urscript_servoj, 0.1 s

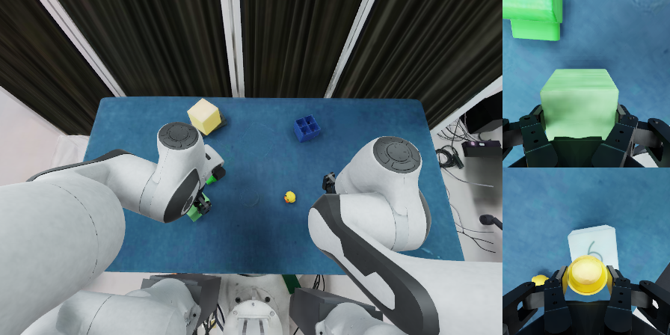R joints 9 -24 7 -169 6 145 20, 306 -168 130, -1 0 -100, -81 -58 1, 43. L joints 1 -16 -11 -170 4 146 -18, 284 219 86, -13 11 -99, -63 -77 0, 65. Camera 121 26 826, 36 5 -93, 12 -99 -1
servoj([0.1573, -0.4133, 0.1301, -2.9575, 0.1000, 2.5323, 0.3571]) # right
rq_move(125) # right
servoj([0.0198, -0.2726, -0.1944, -2.9651, 0.0631, 2.5513, -0.3221]) # left
rq_move(59) # left

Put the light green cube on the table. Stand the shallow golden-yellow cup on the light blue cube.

servoj([0.1353, -0.3806, 0.1055, -2.9914, 0.0806, 2.6102, 0.3058]) # right
rq_move(245) # right
servoj([-0.0136, -0.2913, -0.2115, -3.0207, 0.0139, 2.5929, -0.3644]) # left
rq_move(180) # left
